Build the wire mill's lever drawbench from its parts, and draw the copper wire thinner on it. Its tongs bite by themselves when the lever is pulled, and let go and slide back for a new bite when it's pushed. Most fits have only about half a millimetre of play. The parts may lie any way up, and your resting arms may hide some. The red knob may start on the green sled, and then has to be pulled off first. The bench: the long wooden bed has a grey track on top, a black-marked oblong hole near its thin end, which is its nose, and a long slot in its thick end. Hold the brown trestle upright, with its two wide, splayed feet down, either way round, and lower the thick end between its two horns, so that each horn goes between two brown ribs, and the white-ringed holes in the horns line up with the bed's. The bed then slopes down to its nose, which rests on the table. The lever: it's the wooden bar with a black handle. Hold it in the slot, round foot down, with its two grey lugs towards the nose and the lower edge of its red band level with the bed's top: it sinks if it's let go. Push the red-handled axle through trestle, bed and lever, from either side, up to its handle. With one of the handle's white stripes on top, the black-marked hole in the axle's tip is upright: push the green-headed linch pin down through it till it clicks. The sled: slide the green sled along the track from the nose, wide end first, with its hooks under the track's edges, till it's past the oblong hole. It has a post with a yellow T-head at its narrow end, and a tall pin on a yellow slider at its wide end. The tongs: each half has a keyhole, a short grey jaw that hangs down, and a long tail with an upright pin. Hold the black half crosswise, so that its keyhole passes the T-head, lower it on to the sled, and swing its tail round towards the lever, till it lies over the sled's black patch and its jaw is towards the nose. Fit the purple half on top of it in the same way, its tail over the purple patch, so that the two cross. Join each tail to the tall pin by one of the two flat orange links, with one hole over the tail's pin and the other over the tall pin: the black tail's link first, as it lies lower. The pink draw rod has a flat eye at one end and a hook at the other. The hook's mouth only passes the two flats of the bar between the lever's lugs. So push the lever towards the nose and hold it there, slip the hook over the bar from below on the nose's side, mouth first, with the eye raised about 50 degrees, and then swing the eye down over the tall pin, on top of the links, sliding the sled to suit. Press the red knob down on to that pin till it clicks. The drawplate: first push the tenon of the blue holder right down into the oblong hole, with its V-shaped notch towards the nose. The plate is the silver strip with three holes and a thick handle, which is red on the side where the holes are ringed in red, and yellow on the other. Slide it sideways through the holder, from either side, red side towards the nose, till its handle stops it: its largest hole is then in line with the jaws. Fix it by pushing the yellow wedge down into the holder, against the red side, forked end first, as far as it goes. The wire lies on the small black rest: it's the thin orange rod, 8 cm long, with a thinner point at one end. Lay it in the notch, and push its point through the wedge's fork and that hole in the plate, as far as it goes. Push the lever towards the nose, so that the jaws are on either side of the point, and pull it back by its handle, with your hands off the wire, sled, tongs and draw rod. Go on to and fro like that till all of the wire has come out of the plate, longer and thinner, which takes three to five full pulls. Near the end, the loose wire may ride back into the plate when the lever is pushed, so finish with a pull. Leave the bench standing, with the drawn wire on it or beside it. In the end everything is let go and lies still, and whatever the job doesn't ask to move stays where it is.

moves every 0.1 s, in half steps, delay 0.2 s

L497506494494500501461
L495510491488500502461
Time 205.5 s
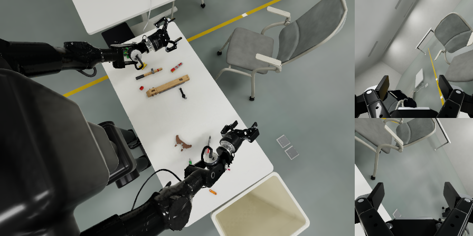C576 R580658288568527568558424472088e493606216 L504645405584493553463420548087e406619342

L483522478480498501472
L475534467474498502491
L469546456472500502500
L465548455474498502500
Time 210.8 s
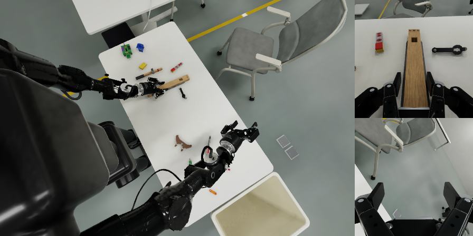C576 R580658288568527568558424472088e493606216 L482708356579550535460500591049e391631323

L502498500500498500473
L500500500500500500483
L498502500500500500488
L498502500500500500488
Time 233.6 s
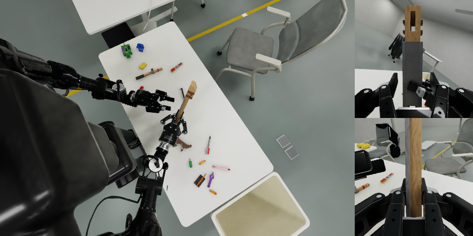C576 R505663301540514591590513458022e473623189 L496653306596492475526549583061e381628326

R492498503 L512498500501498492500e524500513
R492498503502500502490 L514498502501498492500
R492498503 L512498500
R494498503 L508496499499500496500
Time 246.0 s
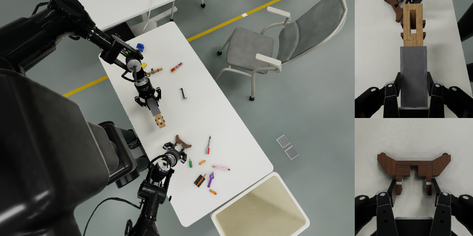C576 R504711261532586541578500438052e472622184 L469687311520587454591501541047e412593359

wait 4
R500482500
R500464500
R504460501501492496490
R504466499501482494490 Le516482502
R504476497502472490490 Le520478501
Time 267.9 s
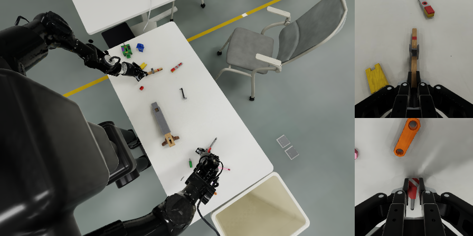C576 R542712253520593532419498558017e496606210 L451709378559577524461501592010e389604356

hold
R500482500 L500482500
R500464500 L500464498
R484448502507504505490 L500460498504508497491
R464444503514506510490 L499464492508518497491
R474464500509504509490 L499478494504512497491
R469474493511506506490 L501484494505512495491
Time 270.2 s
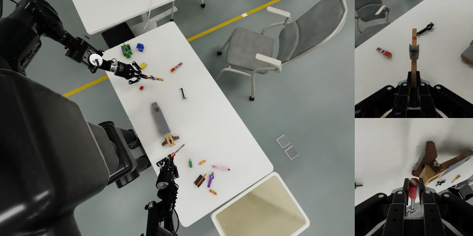C576 R490693247509571570437450559017e491596167 L455690360581559499519475595010e385594360

R428502493512506514490 L510486472511520490491
R430510503511506517490 L513484468512522488491
R429518511511508519490 L514482461516526487491
R449512510508504513490 L510488474511516492491
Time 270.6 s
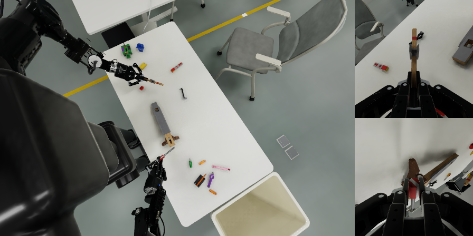C576 R474693245507564576445438557017e485600164 L458686353584553491533463587010e385594360

R460516514504504514490 L510488474511518490491e491506495
R463520522504506516490e464534505 L514482461516526487491e489508496
R462524532506506513490e463538510 L512484458518526487491
R472528530504506512490 L514482455520526485491
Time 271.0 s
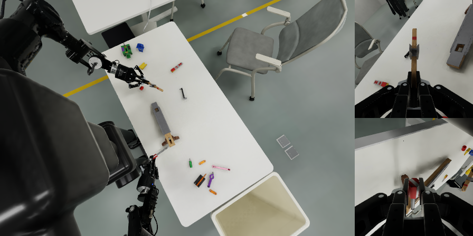C576 R465696247504561579454431556017e480606165 L461682347586548482543451576010e385595360

R482522529501504510490 L518482457520528485491
R488516526501502508490 L519482455520528485491
R491510518503502506490 L520482457522526483491e491512493
R494504513 L519482455520526483491e487514492
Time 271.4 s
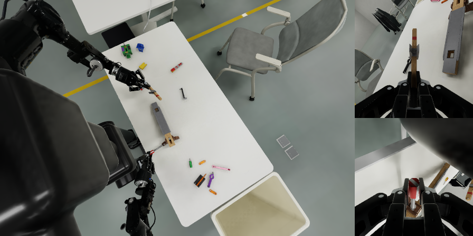C576 R460701252502560580461427556017e475612167 L463679339586543473550438561010e386596360

R495502507 L512488456518526485491
R499500504 L513486452520526485491
L519482455522526483491
L519482455522526483491e499512494
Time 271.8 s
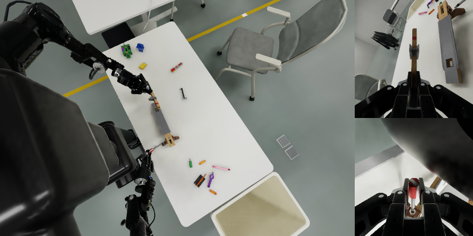C576 R459702254501559581463425555017e474614169 L466676328584537461552423537010e385598358

L522484456522526483491e497514492
Re491502493 L516488455520524485491
Re489502494 L515488453520526483491
L519484455521526481491
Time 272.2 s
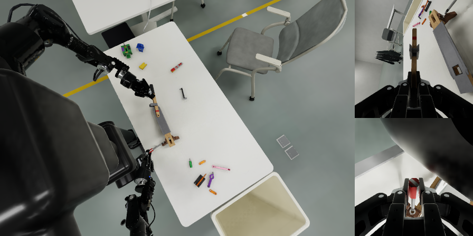C576 R459702254501559581463425555017e474614169 L470672320580535452547413516010e386600358

L519486455522526483491e509510495
L519484455522526483491e507512495
L517486455520524483491
L516488455522526483491
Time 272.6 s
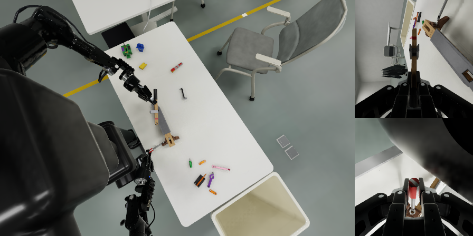C576 R459702254501559581464425555017e473614168 L473670310573534442536407491010e389601358

L520486457521526481491
L520486459521526481491
L518488459521526481491
L518488459521526481491e521508495
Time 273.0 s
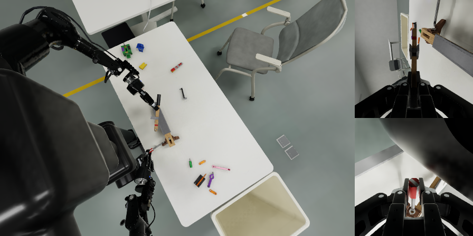C576 R459702255501559581463425555017e473614168 L475669301566536434521407470010e393602358

L518488459521526481491e521508495
L516488459519524481491
L516488459521524479491
L516490461521526479491
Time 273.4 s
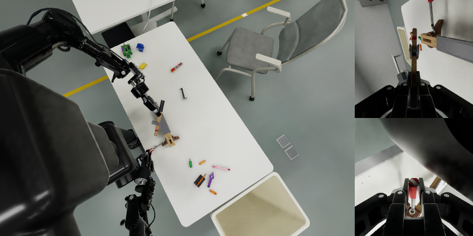C576 R459702255501559581463425555017e473614168 L478667294559538429504411455010e398603357

L516490461521526481491
L517490463521524481491
L517488463521526479491
L515492465521526479491
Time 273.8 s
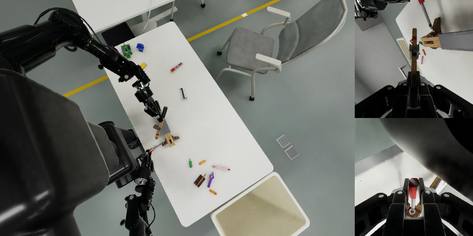C576 R459702255501559581463425555017e473614168 L480667287552542426483420443010e404602357

L515492467521524479491
L515492467521524479491
L515492467521526479491
L513492468521526479491
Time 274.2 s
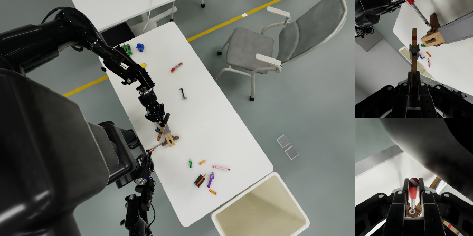C576 R459702255501559581463425555017e473614168 L483666280544548424459436435010e412601356

L512494470521524479491
L512494472521524479491
L512494474521526479491
L512494474521526479491
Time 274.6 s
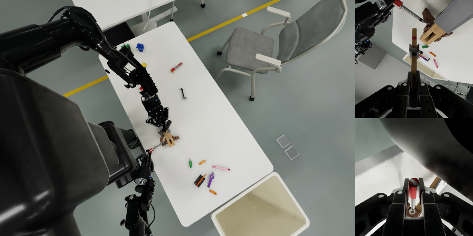C576 R459702255501559581463425555017e473614168 L485666275538555425439454435010e419599354

L511496476521524479491
L507498479519522479491
L504498485510516486491
L506498487510514488491
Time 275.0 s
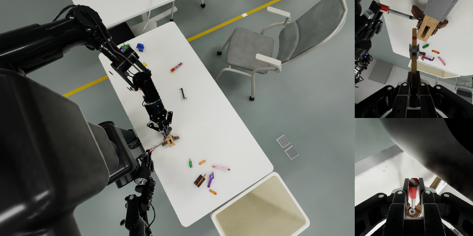C576 R459702255501559581463425555017e473614168 L487666271534561428423474442010e426596352

L506500489516518483491
L504498487514516486491
L506498487514516484491
L506500487517522479491
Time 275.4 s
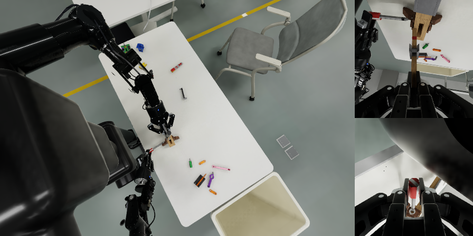C576 R459702255501559581463425555017e473614168 L488667269532564430416485448010e429595351

L504498489510514486491
L501496494503504495491
hold
hold
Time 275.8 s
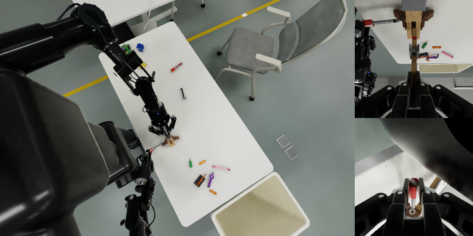C576 R459702255501559581463425555017e473614168 L489667268532567433410500457010e433592349

hold
hold
L500504498
L499506496500500502491
R499500504500502502490 L499508496
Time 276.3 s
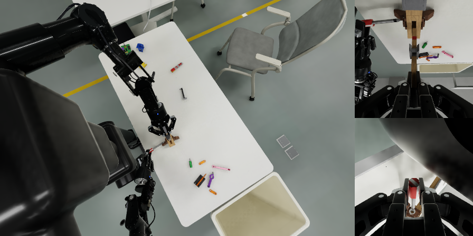C576 R459702255501559581463425555017e473614168 L489667267532567433410500457010e433592349

R497498507500504502490 L498510498
R497498509500508502490 L498510498
R499498508500508502490 L498510498
R497498509502508502490 L498512498
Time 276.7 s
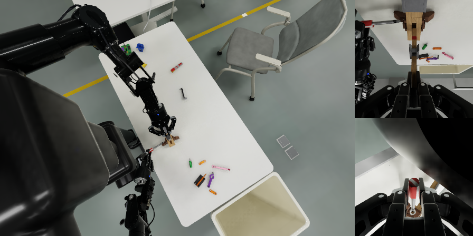C576 R459702255503559580465425556017e472614169 L489668267531568433410500457010e433593348

R499498508502508500490 L498514498
R497500507 L500510498
R499500506500506502490 L500512498
R501500508500508502490e479506497 L500514498
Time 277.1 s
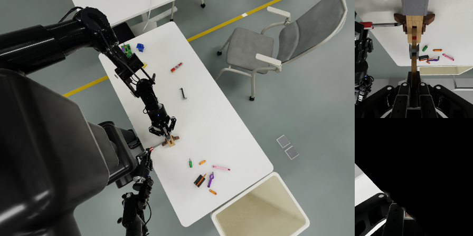C576 R459702256506559581468425558017e470615169 L489671267531568433410500457010e433594348

R499500506500506500490e479506495 L498512498
R496500503 L498510498
R499498504500504502490 L500514498
R503498506 L500512498
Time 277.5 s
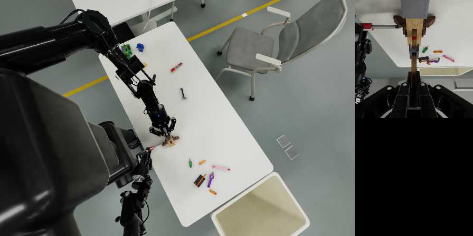C576 R459702257509559580471425559017e468616168 L489673267531568433410500457010e433596347

R501498506 L500508498
R503498506 L500504500
R507500503502502498490 L500504500
R510500502e490502498 L500504500
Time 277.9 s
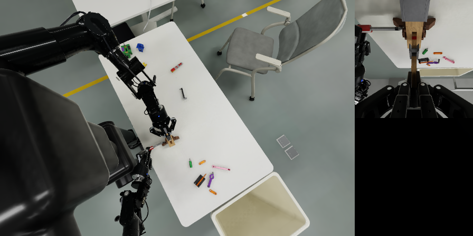C576 R459702258510559580472425559017e467617169 L489675267531568433410499457010e433597346

R509498505 Le508492499
R507498505 Le508492499
R509498505
R513498506
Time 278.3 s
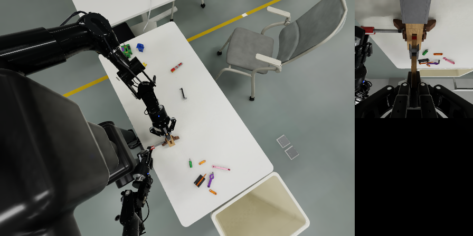C576 R460702259511559580472425559017e466617168 L488676268531568433410499457010e434596346

R513498506498500500490
R515498506
R513498506498500498490
R511500504
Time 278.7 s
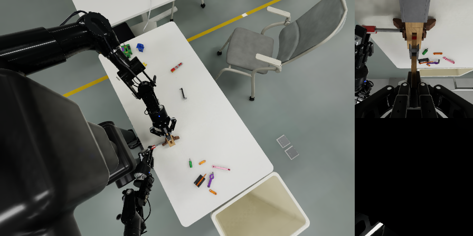C576 R462702260511559580472425560017e467617169 L489675267531568433410499457010e434596346

R511498504498500498490
R509498505
R511498504498500498490
R509498503
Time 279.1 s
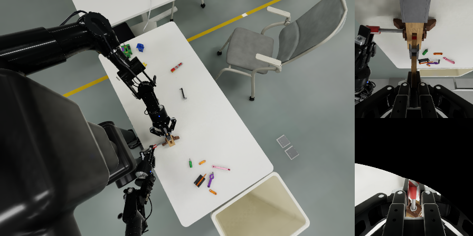C576 R464702261511561579472426561017e468617169 L489675267531568433410499457010e434596346

R509498503498500498490
R510500502
R513498504495500497490
R515498506495500497490
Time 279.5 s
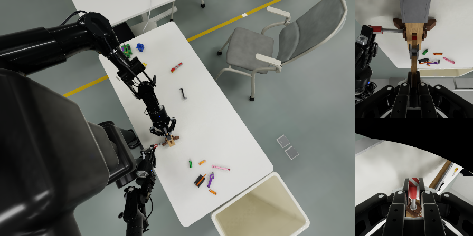C576 R465702261512562578471427562017e469617170 L489675267531568433410499457010e434596346

R513498506
R511498506496500499490
R513498508495500497490
R511496508
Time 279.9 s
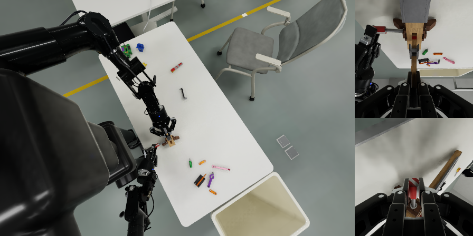C576 R467702262513564576470430564017e470617171 L489675267531568433410499457010e434596346

R511498506495500497490
R513498508495500497490
R514496510
R516496510497500496490
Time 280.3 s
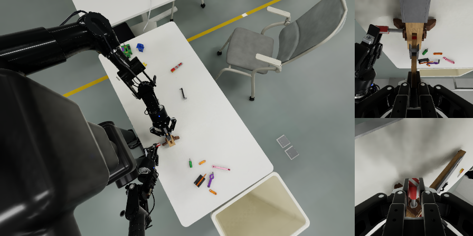C576 R468703263514566573469432567017e471617171 L489675267531568433410499457010e434596346

R520496509495502497490
R500500500500500500490 L500500500
R500500500500500500490
hold
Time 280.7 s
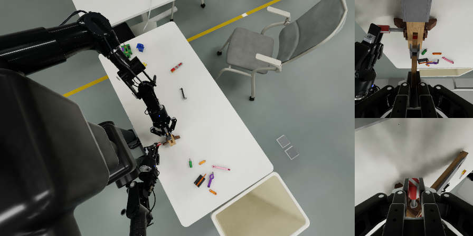C576 R469703264514568572468434568017e472617172 L489675268532568433410500457011e434596346

hold
hold
hold
R504496499498500498490 L503500504
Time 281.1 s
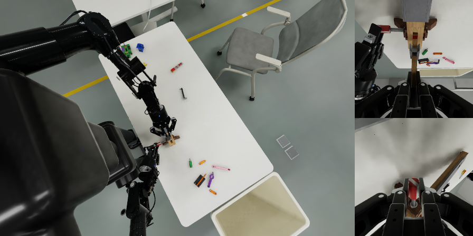C576 R469703263514568572468434568017e472617172 L489675268531568433410499457011e434596346

R506494499497500496490 L505498507496498501491
R509494503 L502500512492498499491
R509494507 L500502514489498496491
R509496509500500498490 L496502515489500494491
R509494509 L494502513489500496491
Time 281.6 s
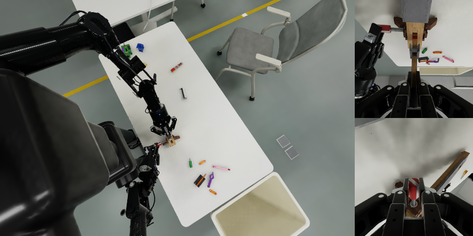C576 R470703263515569570467436570017e473616172 L489675269532564430410498457011e433597346

R512494510498500498490 L494504513489498496491
R516494510 L494504513489500496491
R516494512499500496490 L494504513487500496491
R514496510 L496504513489498496491
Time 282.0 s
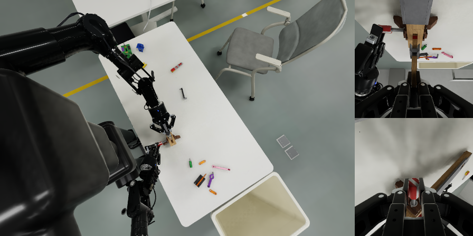C576 R471703264515571569467438571017e474616173 L488675271534557426410498457011e430599348

R514496510498500498490 L494504513489498496491
R514496512 L492502511489500496491
R518496511497502496490 L492502511487500496491e494510499
R519498507 L491504509487502496491e493512497
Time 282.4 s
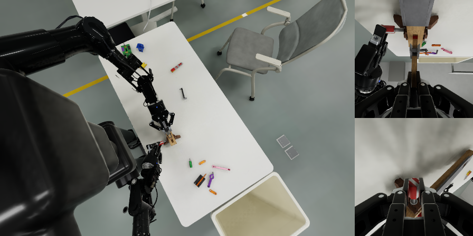C576 R473703265515572568466439572017e475616174 L488676273537551422410498457010e427601348

R515498504 L495504505493502497491
R512500502498500498490 L496502501
R512498502
R515498504
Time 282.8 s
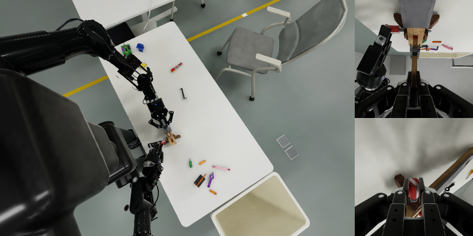C576 R475702266516573567465441573017e476616175 L487676275538544418410498457011e426604348

R515498504
R510500502
R508500501
R506500501
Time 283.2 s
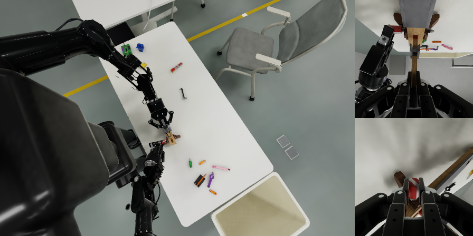C576 R477702267516573566465442573017e476616176 L487676275538543418410498457011e425604348

R504500501
R504500499
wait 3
R504500499509500503490
R504500501515500506490
R502500500515500508490
R504500499513502506490
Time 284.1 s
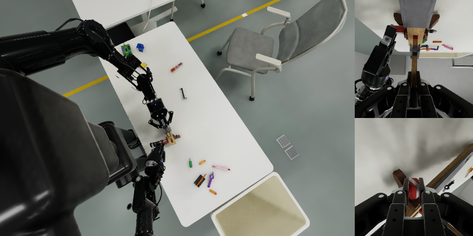C576 R477702267515571569466438571017e476616176 L487676275537543418410498457011e425604348

R504500497500502500490
R504500499487500494490
R504500499485500492490
R504500499487500492490
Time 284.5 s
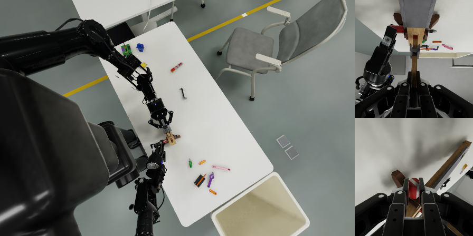C576 R478702267514568572468435568017e476616175 L487676275538544418410498457011e425604348

R504500499491500495490
hold
hold
hold
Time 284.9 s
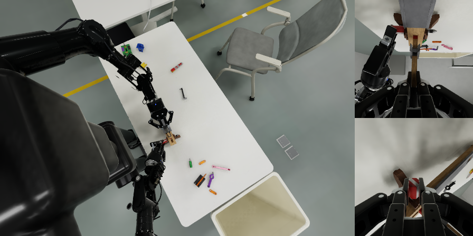C576 R478702267516573566465441573017e477616176 L487676275538544418410498457011e425604348

hold
R502500500500502500514 L500500498500500500540
R502500500500502500511 L500500498500500500540
R500500500500500500508 L500500500500500500540
